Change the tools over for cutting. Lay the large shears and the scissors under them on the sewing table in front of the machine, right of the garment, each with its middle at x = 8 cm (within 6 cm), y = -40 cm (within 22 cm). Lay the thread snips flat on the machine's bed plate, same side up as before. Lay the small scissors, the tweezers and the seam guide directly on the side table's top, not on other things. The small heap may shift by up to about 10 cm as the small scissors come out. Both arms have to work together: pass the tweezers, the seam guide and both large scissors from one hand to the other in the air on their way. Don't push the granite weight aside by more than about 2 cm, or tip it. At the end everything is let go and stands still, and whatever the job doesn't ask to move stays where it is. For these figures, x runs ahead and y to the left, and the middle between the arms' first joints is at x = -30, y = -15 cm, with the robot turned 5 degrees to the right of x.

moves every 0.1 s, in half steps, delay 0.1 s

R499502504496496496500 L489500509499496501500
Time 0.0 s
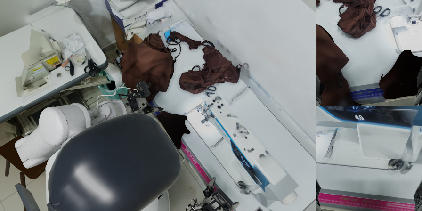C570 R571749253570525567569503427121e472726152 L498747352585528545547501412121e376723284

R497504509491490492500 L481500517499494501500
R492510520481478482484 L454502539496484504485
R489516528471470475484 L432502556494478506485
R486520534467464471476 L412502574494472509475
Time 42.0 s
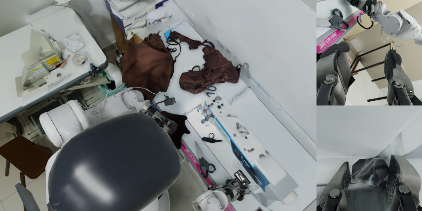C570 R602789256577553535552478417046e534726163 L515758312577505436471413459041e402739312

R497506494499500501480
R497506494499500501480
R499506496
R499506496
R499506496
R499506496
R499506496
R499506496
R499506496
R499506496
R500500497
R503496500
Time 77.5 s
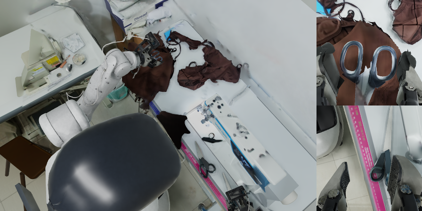C570 R576762242480585549593501537050e544687148 L493743405563558551560505420072e405738319

L376504547499472504490
L382504547497474503490e460488484
L386510546497476503490e464488488
L385514547499474504490
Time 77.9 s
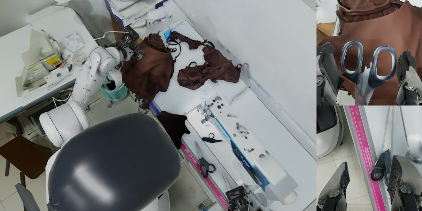C570 R576762242480585549593501537050e544687148 L472744414553560560572505431072e398737315

L390522544497474503490
L393526542496476501490
L383538546496474501490
L376548550497470503490
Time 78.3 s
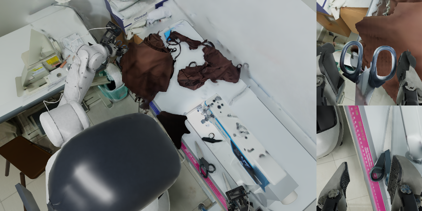C570 R576762242480585549593501537050e544687148 L447748424539562568584506446072e394735313

L381560549496470504490
L388566544494472503490
L398568543496474501490
L406568540496476501490
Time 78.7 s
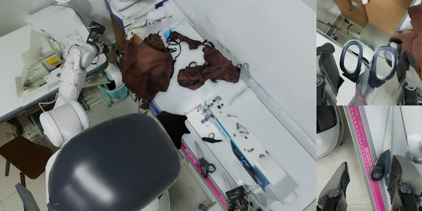C570 R576762242480585549593501537050e544687148 L423760434523565572593507463072e392734313

L420564534496478501490
L430558532497480503490
L438560529499484501490
L441566527499484501490e500494523
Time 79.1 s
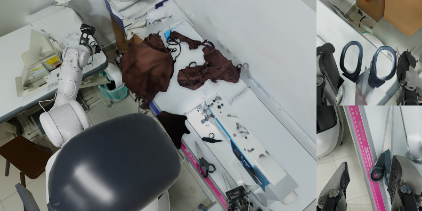C570 R576762242480585549593501537050e544687148 L407773442512566574597509477072e393734316

L462572513497490500490
L487572504
L499554499
L500536500
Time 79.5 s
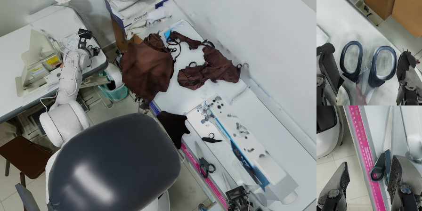C570 R576762242480585549593501537050e544687148 L401787444507567574598509482072e394733319

L501522501
L503518500
L503510500
L503504500
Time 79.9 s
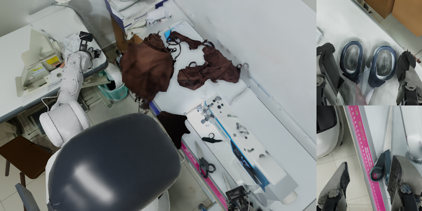C570 R576762242480585549593501537050e544687148 L400791444507567574598509482072e395734320

hold
hold
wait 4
L500500500500498500514
L500500500500498500514
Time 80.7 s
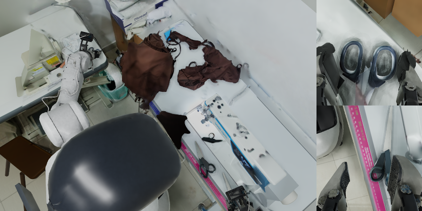C570 R576762242480585549593501537050e544687148 L401791444507567574598509482073e395734320

L501500499500500500511
hold
L499488499
L499476499
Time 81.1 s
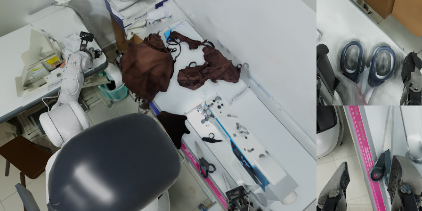C570 R576762242480585549593501537050e544687148 L401791444507567574598509483084e395734320

L497452500
L497438500
L498428490
L500424480
